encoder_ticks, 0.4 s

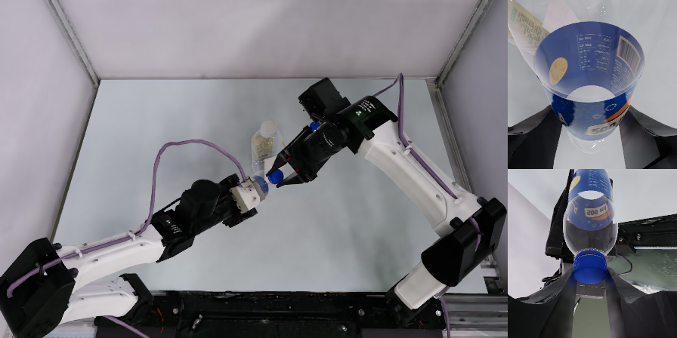R joints 36 92 96 -70 -21 80, 229 -18 264, 10 52 -85, -60 -65 -46, 29. L joints -47 67 27 16 0 26, 252 57 133, 63 -67 -40, -77 -48 -41, 49. Camera -175 16 959, 52 2 -86, 1 -100 -2
2462,3100,3142,1254,1804,2957,29,1512,2813,2360,2227,2042,2343,49

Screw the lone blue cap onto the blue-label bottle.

2462,3100,3140,1255,1815,2955,23,1511,2816,2356,2216,2036,2340,9
